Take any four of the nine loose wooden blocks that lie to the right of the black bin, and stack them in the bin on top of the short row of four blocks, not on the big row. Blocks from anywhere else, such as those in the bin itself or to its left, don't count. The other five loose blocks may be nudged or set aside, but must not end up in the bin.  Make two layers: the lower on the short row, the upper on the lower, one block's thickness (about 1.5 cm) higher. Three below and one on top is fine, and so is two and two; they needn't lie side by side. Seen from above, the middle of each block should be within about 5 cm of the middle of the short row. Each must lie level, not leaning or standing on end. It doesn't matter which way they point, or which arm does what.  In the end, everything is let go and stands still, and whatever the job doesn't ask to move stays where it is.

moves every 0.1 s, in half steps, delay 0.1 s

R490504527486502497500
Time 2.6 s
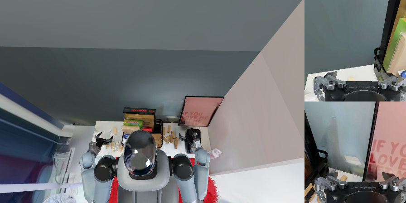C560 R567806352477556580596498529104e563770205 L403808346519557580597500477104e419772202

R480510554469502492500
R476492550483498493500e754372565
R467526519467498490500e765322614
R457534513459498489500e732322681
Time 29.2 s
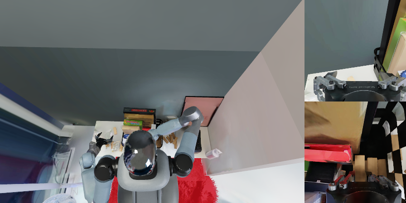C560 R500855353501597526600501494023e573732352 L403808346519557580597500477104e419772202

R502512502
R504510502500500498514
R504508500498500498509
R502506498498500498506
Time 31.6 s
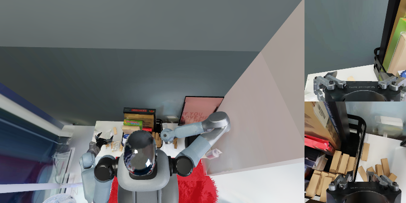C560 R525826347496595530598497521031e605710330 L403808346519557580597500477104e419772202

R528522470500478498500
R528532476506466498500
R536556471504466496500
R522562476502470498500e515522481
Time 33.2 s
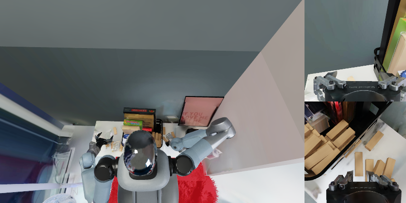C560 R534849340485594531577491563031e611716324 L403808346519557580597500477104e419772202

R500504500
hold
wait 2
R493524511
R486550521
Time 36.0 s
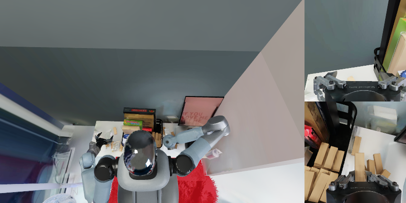C560 R532836345504594534598490516023e606720330 L403808346519557580597500477104e419772202

R454430554504530502500
R443428571504528502500e436456559
R462454555504516502500e457460539
R488478533506502500500
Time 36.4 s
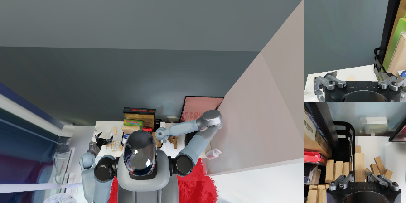C560 R523824353510594532599491495023e597717338 L403808346519557580597500477104e419772202

R502498502
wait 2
R475508494
R447516486
R431524483e408506561
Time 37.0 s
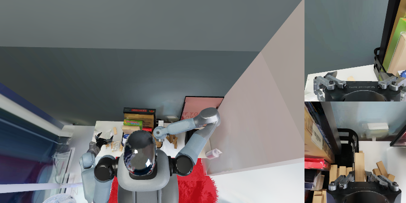C560 R519824354511594534599491494023e592715342 L403808346519557580597500477104e419772202

R455516489e433486541
R478534500
R484556499
R481574491
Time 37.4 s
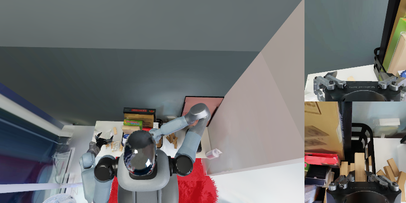C560 R510829352510594534599491495023e579717350 L403808346519557580597500477104e419772202

R489546493e465514517
R500544496e473508512
R502546504
R506552502
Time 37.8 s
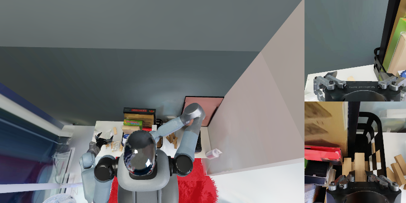C560 R508840351510594534599491495023e572722353 L403808346519557580597500477104e419772202

R504542500
R502534500
R500520498
R500516498e486498505
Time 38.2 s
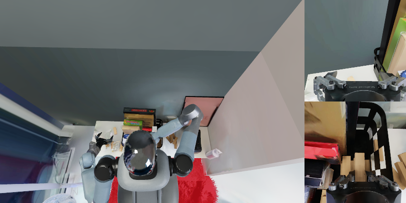C560 R509847351511594533599491495023e571727354 L403808346519557580597500477104e419772202

R500518500e486498505
R502516504
R502514502
R500514498
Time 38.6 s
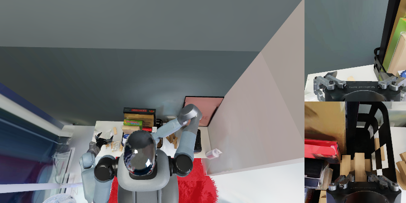C560 R509850351511594533599491494023e569727354 L403808346519557580597500477104e419772202

R500510498
R500510500
R500512500
R500510500500502500514
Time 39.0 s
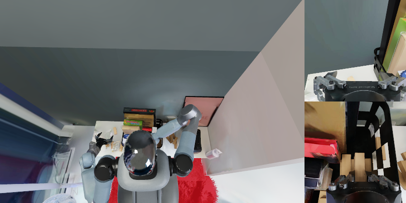C560 R509852351511594533599491494023e568728354 L403808346519557580597500477104e419772202

R500506500500500500509
R500504498500500500506
hold
hold
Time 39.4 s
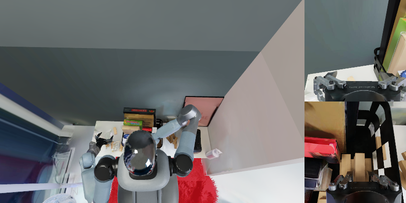C560 R509853351511594533599491494032e568728354 L403808346519557580597500477104e419772202

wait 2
R498478500
R498454500
R496416502
R498392502
R519390509
